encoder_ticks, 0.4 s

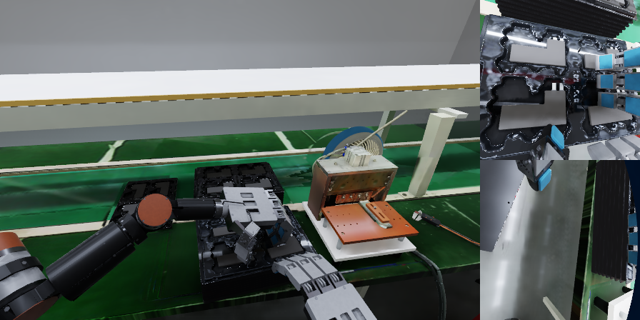R joints 87 -91 22 100 -93 -48 -97, 364 -124 53, 18 13 -98, -96 25 -14, 141, tips -102 -33 150, -163 -200 128, -135 -219 125, -105 -236 123. L joints -144 -100 -46 54 -77 -38 -118, 530 -38 108, 14 21 -97, 75 -66 -4, 78, tips -104 55 141, -121 149 144, -91 163 142, -60 173 139. Torso joints 385. Base. Camera 119 0 611, 87 0 -50, 1 -100 0
3038,1015,2303,3183,987,1507,942,141,-102,-33,150,-163,-200,128,-135,-219,125,-105,-236,123,407,910,1522,2665,1167,1611,708,78,-104,55,141,-121,149,144,-91,163,142,-60,173,139,385,0,0,2048

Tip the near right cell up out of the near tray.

3038,1015,2303,3183,987,1507,942,142,-102,-34,150,-163,-199,128,-135,-219,125,-105,-236,123,408,913,1530,2679,1176,1614,690,77,-103,54,142,-121,149,144,-91,162,142,-60,173,139,385,0,0,2048
